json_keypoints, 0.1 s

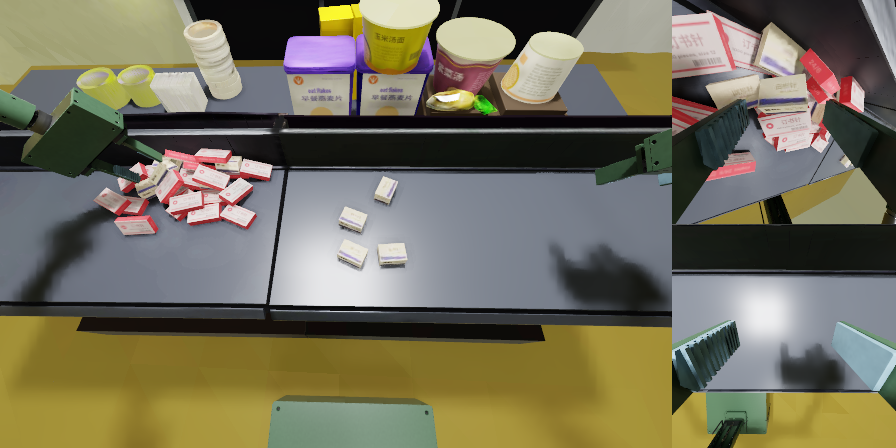R 624 -408 191, 37 0 -93, -1 -100 0, 86. L 728 456 84, 18 -42 -89, 36 -81 45, 69. Base. Head 14 41. Camera 365 32 520, 46 3 -89, 2 -100 -2
{"right": {"points": [579.7, -408.0, 302.6, 624.0, -354.7, 191.2, 623.5, -460.6, 190.7]}, "left": {"points": [707.1, 506.1, 191.2, 744.3, 419.6, 104.4, 711.9, 492.5, 64.0]}, "base": [0.0, 0.0, 0.000], "head": [0.245, 0.713]}

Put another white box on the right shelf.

{"right": {"points": [579.7, -408.0, 302.6, 624.1, -354.7, 191.3, 623.4, -460.5, 190.7]}, "left": {"points": [707.8, 506.0, 188.5, 745.0, 419.8, 101.6, 712.7, 492.2, 61.4]}, "base": [0.0, 0.0, 0.001], "head": [0.243, 0.712]}
